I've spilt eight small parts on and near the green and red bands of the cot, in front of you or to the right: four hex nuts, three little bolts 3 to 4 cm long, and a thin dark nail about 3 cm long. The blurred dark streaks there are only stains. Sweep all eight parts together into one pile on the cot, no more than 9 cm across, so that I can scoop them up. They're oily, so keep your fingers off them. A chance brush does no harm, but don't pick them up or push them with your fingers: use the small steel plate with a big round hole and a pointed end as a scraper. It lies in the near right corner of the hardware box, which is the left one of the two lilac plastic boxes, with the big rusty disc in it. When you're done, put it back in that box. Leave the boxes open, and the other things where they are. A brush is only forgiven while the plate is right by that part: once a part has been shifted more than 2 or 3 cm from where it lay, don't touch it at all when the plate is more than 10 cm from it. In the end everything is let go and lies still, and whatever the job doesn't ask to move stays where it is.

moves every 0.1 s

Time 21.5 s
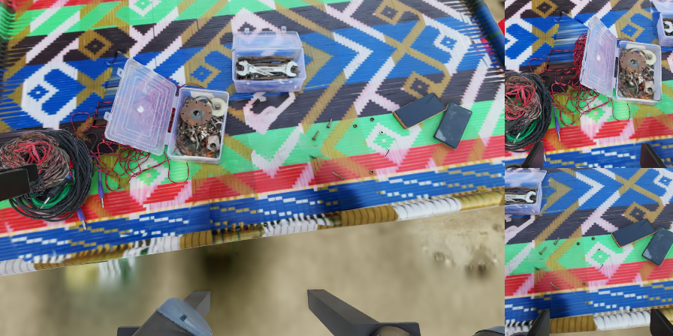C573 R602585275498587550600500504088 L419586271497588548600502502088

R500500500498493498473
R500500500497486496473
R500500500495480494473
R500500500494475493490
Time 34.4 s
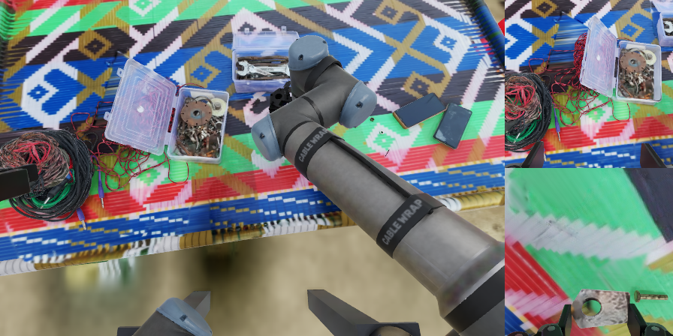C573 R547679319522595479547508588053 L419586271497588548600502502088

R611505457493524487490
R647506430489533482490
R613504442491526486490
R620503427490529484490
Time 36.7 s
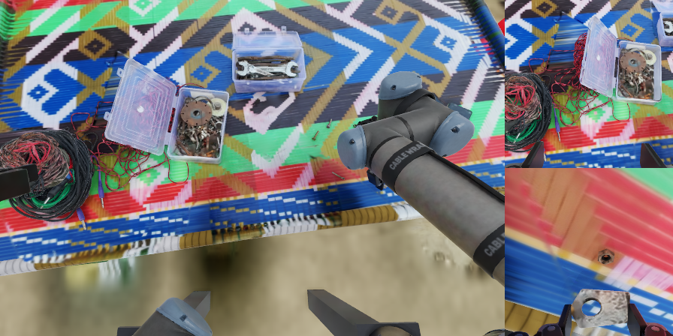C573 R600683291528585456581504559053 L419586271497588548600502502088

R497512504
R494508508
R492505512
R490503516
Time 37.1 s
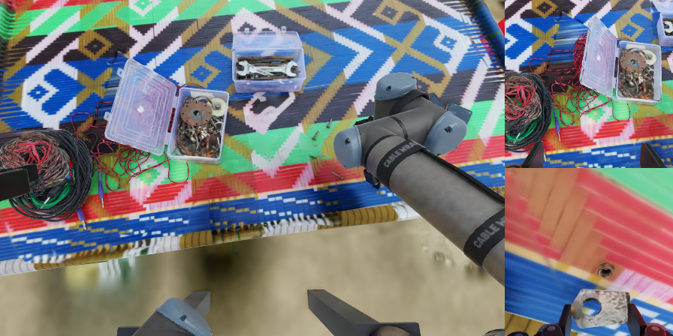C573 R599685293528585456581504559053 L419586271497588548600502502088

R489502517
R488502518
R488501518
R488501518
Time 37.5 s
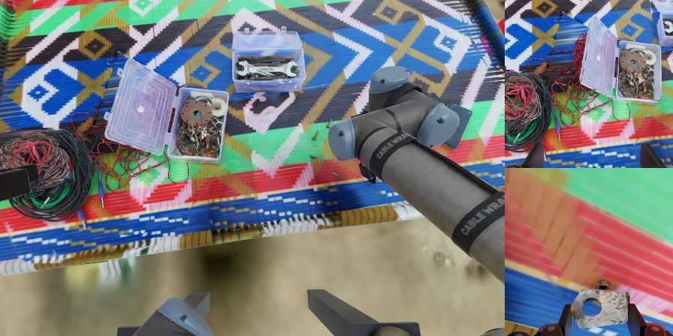C573 R596685297528585456581504559053 L419586271497588548600502502088

R488501518
R488501519
R488501519
R488501519
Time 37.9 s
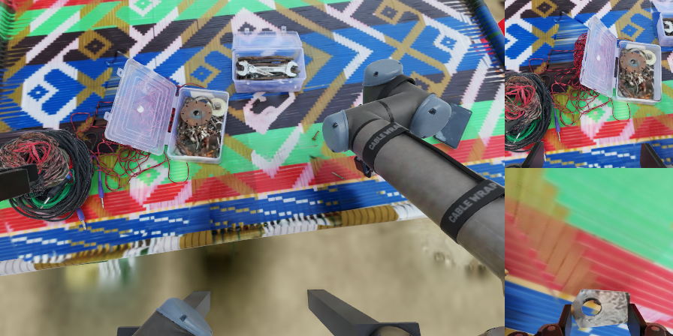C573 R593685302528585456581504559053 L419586271497588548600502502088

R488501519
R488501518
R488502518
R488502518
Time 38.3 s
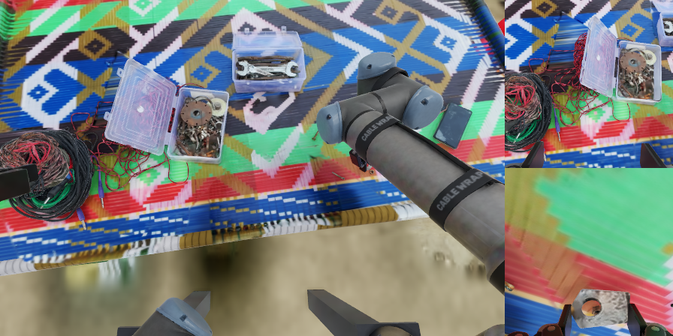C573 R590685306528585456581504559053 L419586271497588548600502502088

R488502518
R488501518
R488501519
R488501519
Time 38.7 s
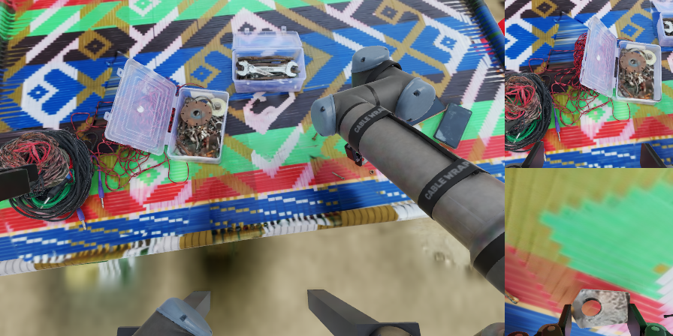C573 R588685310528585456581504559053 L419586271497588548600502502088

R488501519
R488502518
R488502518
R488502518
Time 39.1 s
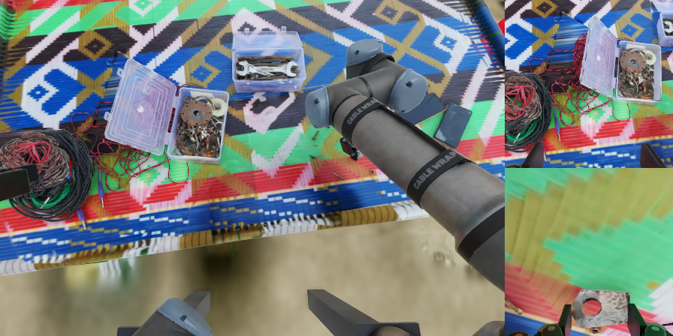C573 R585685315528585456581504559053 L419586271497588548600502502088

R488501518
R488501519
R488501519
R488502519
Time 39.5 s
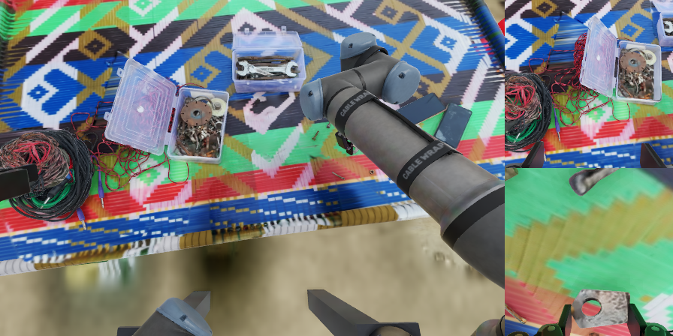C573 R582685319528585456581504559053 L419586271497588548600502502088

R488502518
R488502518
R487502518
R487501518
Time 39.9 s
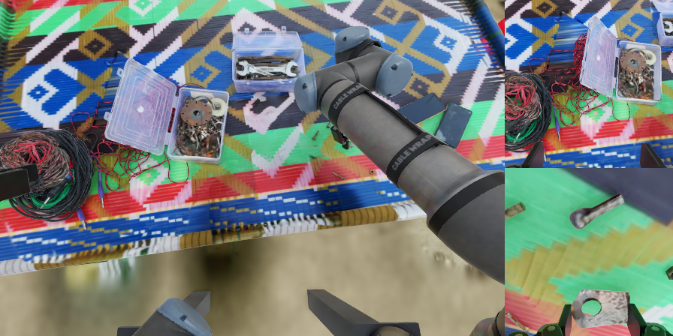C573 R579685324528585456581504559053 L419586271497588548600502502088

R487501518
R488501518
R488502518
R492500513
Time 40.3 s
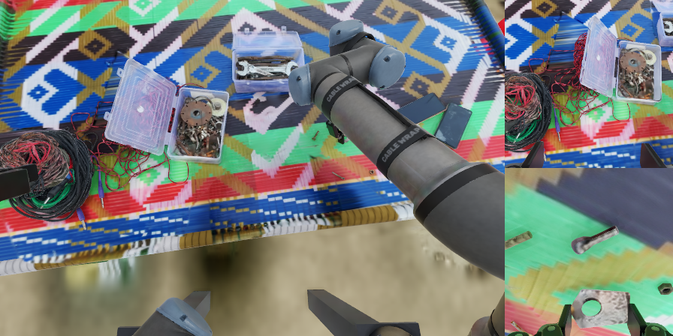C573 R576685328528585456581504559053 L419586271497588548600502502088

R495499507
R499481501
R502464497
R502448496499506500490
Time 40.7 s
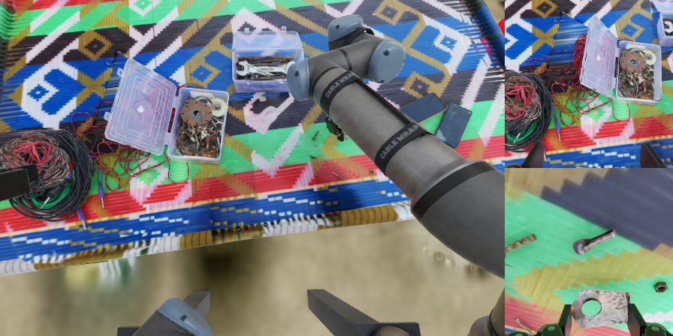C573 R576682329528585455581504558053 L419586271497588548600502502088

R501436497500513500490
R501448498500513500490
R501463499500511500490
R500478499500507500490
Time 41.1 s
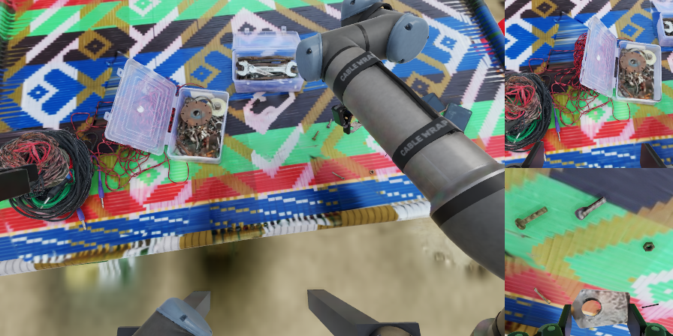C573 R576669328524585453586504551053 L419586271497588548600502502088

R500489500500504500490
R500495500
R500497500
hold
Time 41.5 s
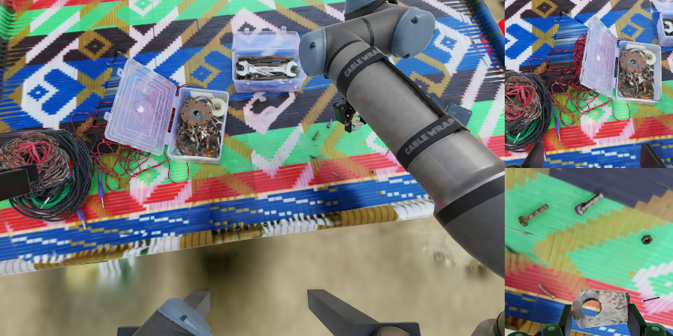C573 R576667328523585452587504548053 L419586271497588548600502502088

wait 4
R499502500
R496505500501504499490
R492508500503509499490
R486513500505515499490
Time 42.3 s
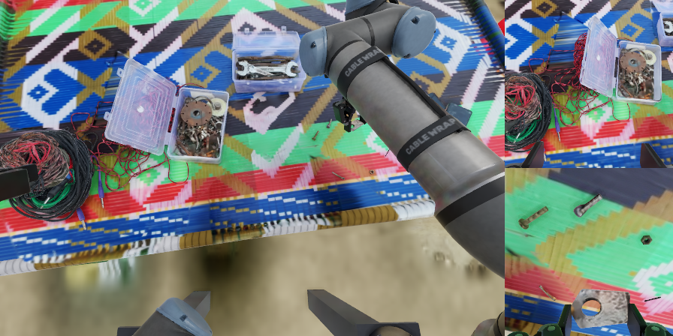C573 R575667328521585452589503546053 L419586271497588548600502502088

R481518500507522499490
R475521500509528499490
R470523500509534500490
R466524500509540500490
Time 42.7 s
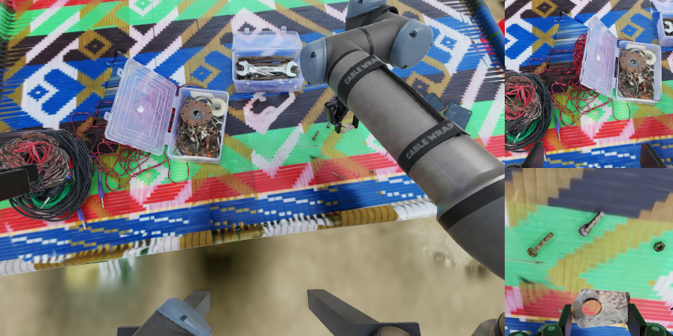C573 R570672329512588455597500526053 L419586271497588548600502502088

R463524500509544501490
R460523500508547501490
R459522500506549502490
R458519500504550503490
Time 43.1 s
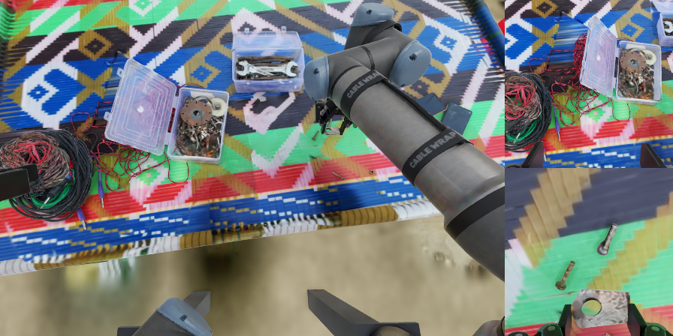C573 R560678329495592460599500488053 L419586271497588548600502502088

R458516499502550504490
R459513498499550505490
R460509498497548506490
R462506497495546507490
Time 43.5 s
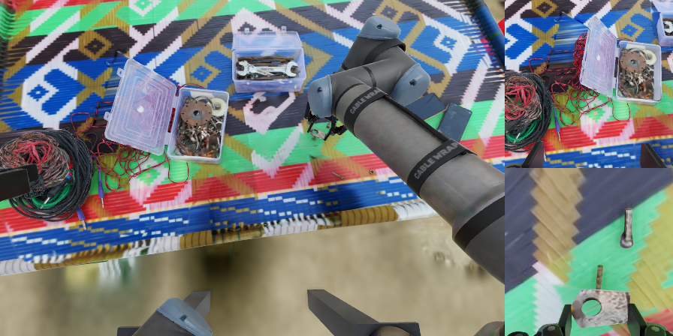C573 R550681329476591467586504449053 L419586271497588548600502502088

R465503496494542507490
R469500495493538507490
R473498495493533507490
R478497495493528506490
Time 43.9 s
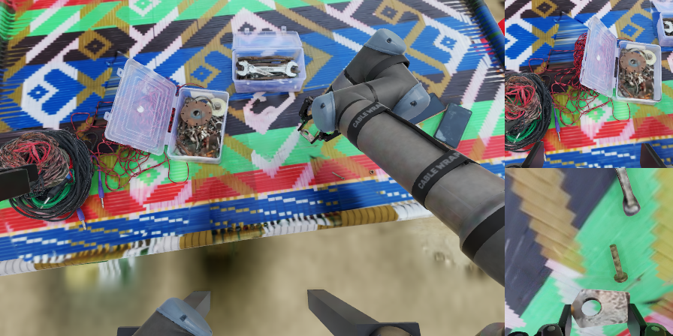C573 R542682328461588473564505424053 L419586271497588548600502502088

R483497496494523506490
R488498497495516504490
R492498498497511503490
R496499498498506502490
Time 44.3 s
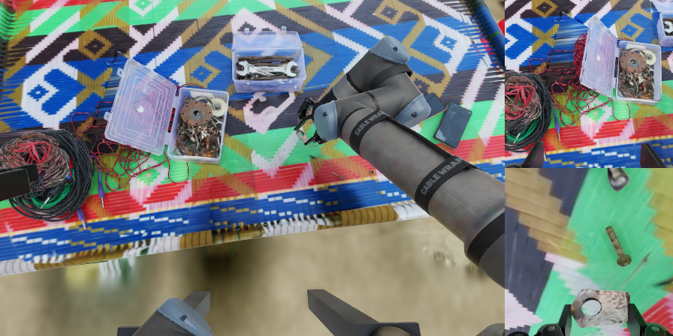C573 R539681327454585476552504415053 L419586271497588548600502502088

R498500499499503501490
hold
hold
hold
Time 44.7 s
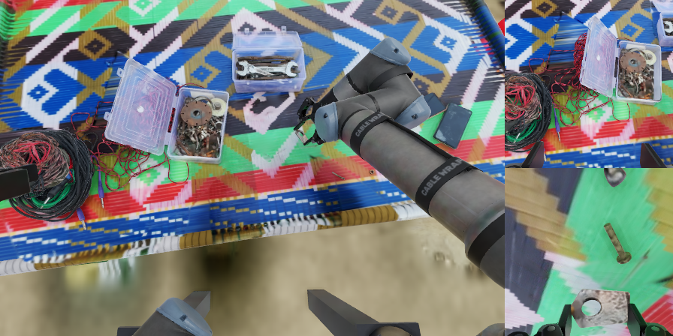C573 R538681327453585476550504414053 L419586271497588548600502502088

hold
R501505499
R501510499
R502514499
R502517500
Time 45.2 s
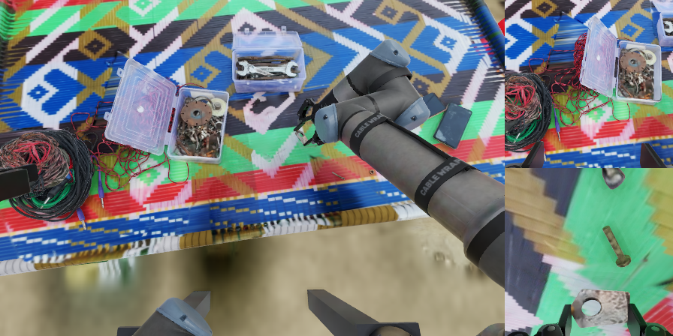C573 R539682327452585477550504413053 L419586271497588548600502502088

R504514501
R506511502
R510508504
R513505506
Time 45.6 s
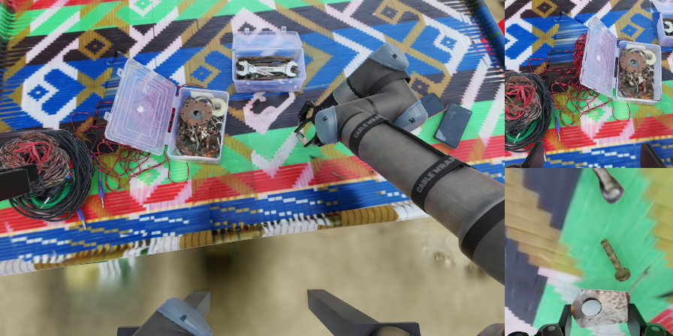C573 R540685327452585476550504413053 L419586271497588548600502502088

R516503508
R518502509
R519501510
R520501510
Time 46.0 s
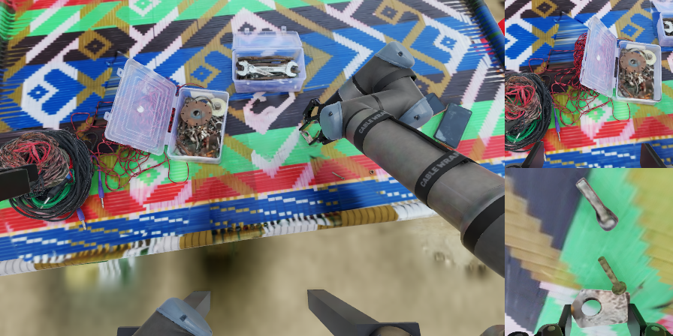C573 R544685329452585477550504413053 L419586271497588548600502502088

R520501510
R520501510
R520501510
R520501510
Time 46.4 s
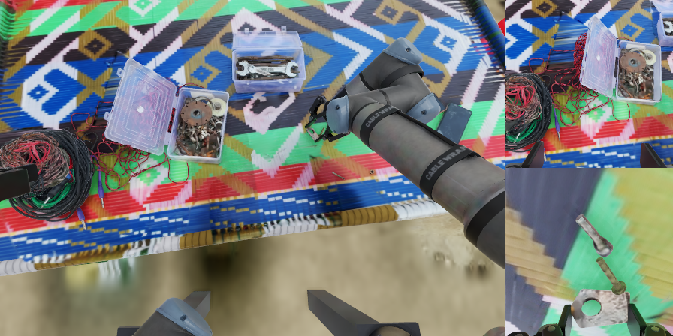C573 R549685331452585477550504413053 L419586271497588548600502502088

R520501510
R520501510
R519501510
R519501510
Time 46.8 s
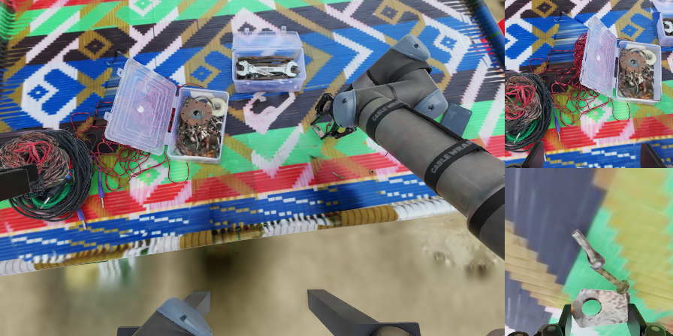C573 R554685334452585477550504413053 L419586271497588548600502502088

R515501508
R514501507
R513502507
R513502506
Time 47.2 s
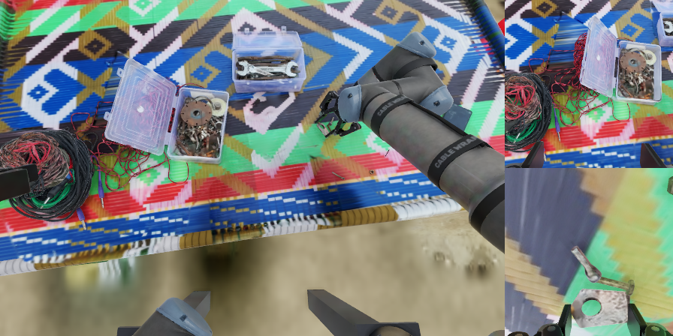C573 R557685335452585477550504413053 L419586271497588548600502502088

R510502505
R505500503
R501498501
R497486499
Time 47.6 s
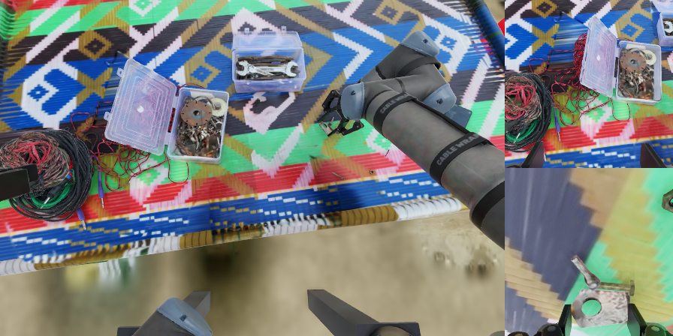C573 R559685336452585476550504413053 L419586271497588548600502502088

R495475498
R495476498
R495480499
R497487499
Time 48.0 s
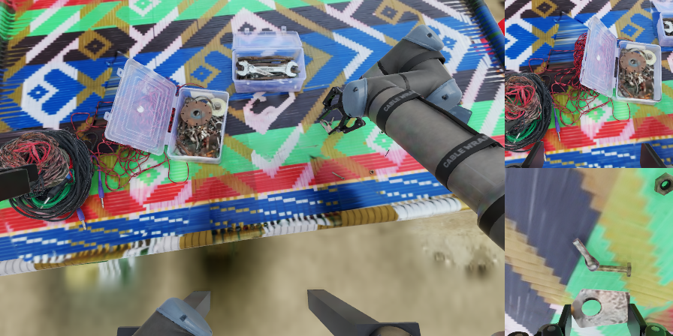C573 R558681336452585476550504413053 L419586271497588548600502502088

R498493500
R498496500
R499498501
hold
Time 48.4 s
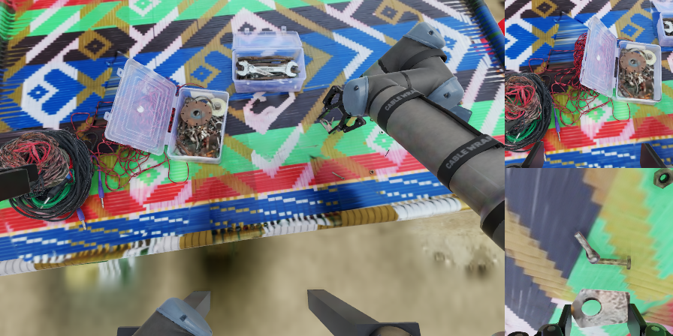C573 R557679336452585476550504413053 L419586271497588548600502502088

hold
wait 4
R500502496500498500490
R500503487501493499490
R500505472501485498490
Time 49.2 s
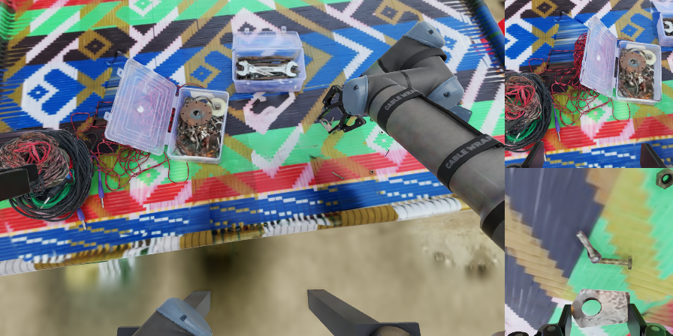C573 R557679335453585476552504415053 L419586271497588548600502502088

R500506454502475496490
R502506439503465496490
R505506425503457496490
R509505415502450497490
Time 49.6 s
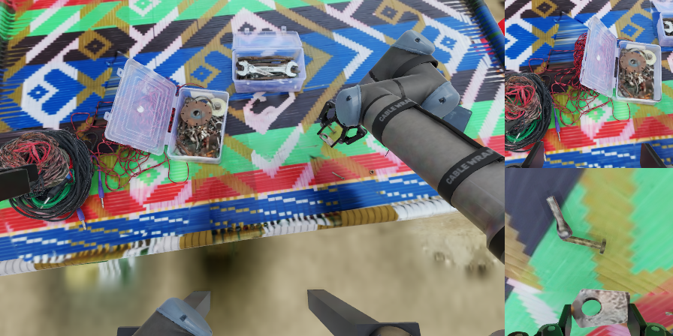C573 R558681322464587467572504431053 L419586271497588548600502502088

R514503409500446498490
R519501408498445499490
R522499412496446501490
R523498420495451502490
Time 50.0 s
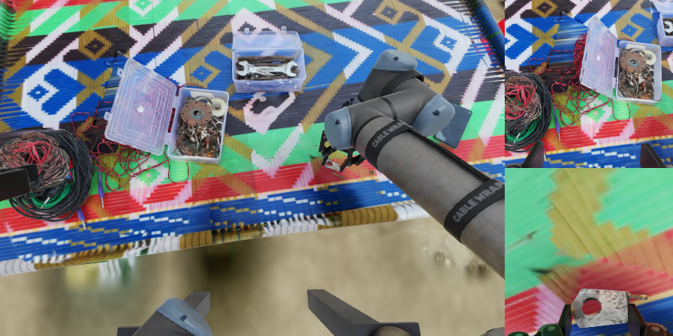C573 R561682301483587454595503469053 L419586271497588548600502502088

R522497433495458502490
R517497450496469502490
R512497467497480501490
R507498481498488501490
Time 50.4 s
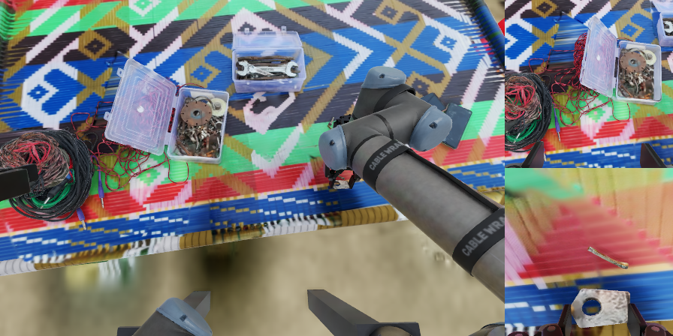C573 R566681288496585448600504498053 L419586271497588548600502502088

R504498489499494500490
R502499494499497500490
R501499497
R501499498
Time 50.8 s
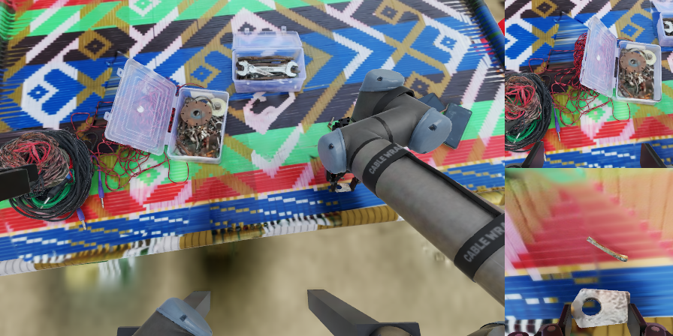C573 R566681286498585447600504501053 L419586271497588548600502502088

hold
hold
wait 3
R499506501
R498511501
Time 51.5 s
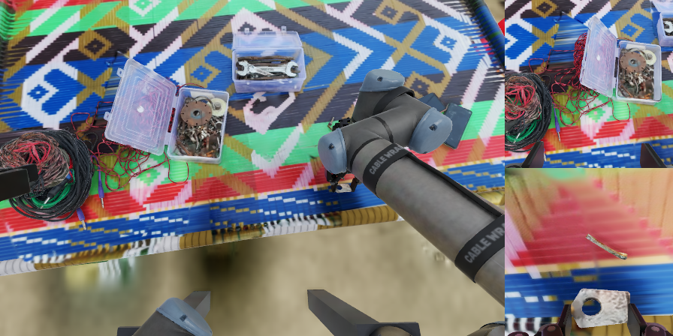C573 R567681285498585447600504502053 L419586271497588548600502502088

R498515502
R499517502
R499515504
R500512506
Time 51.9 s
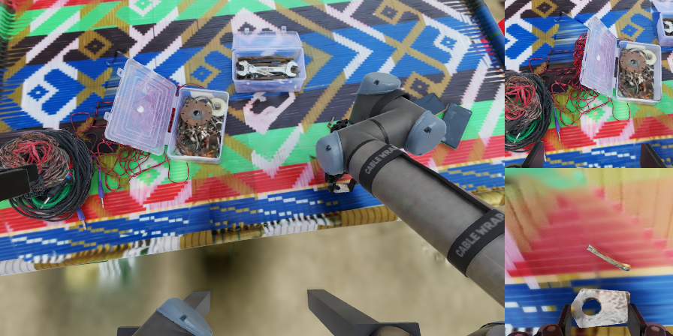C573 R566684286498585447600504502053 L419586271497588548600502502088

R500508511
R501505516
R501503520
R501502522
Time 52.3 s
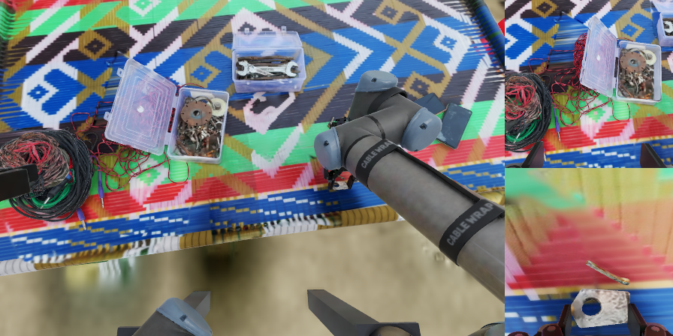C573 R566686289498585447600504501053 L419586271497588548600502502088

R501501523
R501501523
R501501523
R502501524
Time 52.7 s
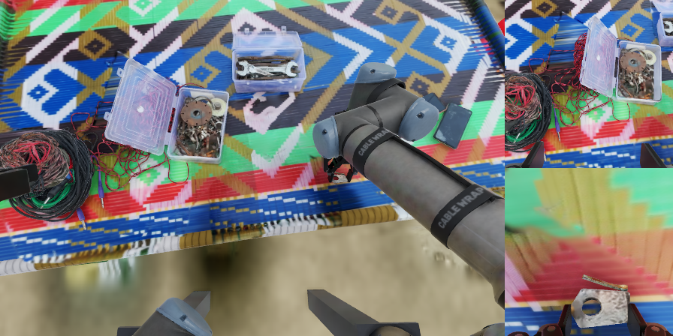C573 R566686294498585447600504501053 L419586271497588548600502502088

R502501524
R502501524
R501501524
R501501524
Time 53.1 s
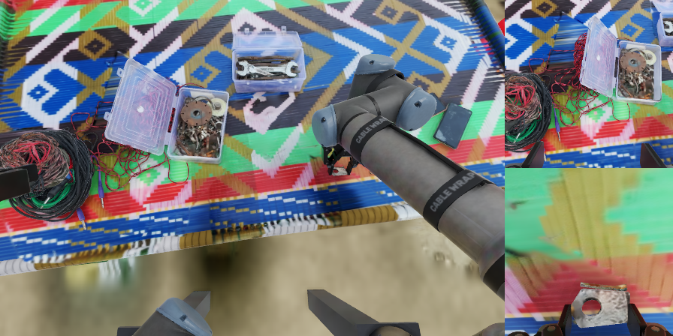C573 R567686300498585447600504501053 L419586271497588548600502502088

R501501524
R501501524
R502501524
R502501523
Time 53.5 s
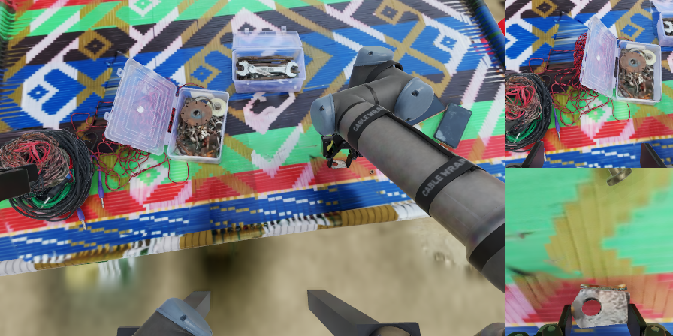C573 R567686305498585447600504501053 L419586271497588548600502502088

R502501523
R502502523
R501502524
R501502524
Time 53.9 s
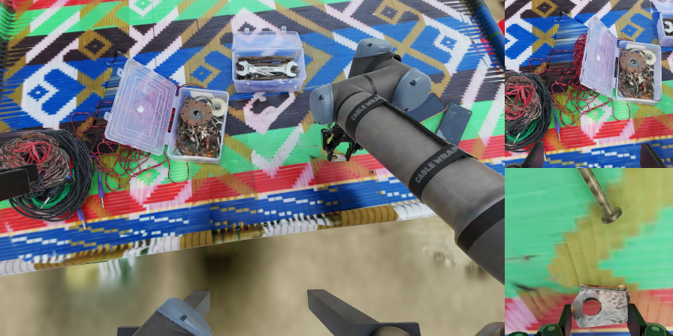C573 R567686311498585447600504501053 L419586271497588548600502502088

R501501524
R501501524
R502501524
R502501524
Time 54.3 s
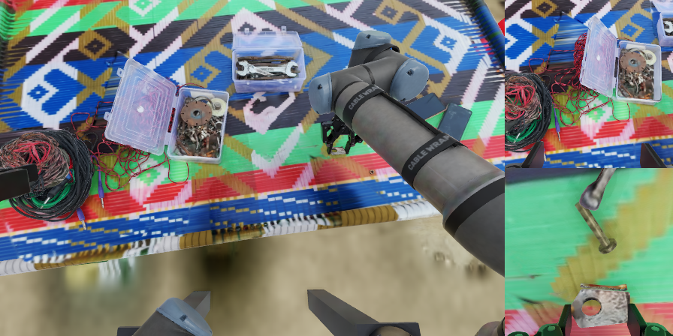C573 R568686316498585447600504501053 L419586271497588548600502502088

R502502524
R502502523
R501502523
R501501523
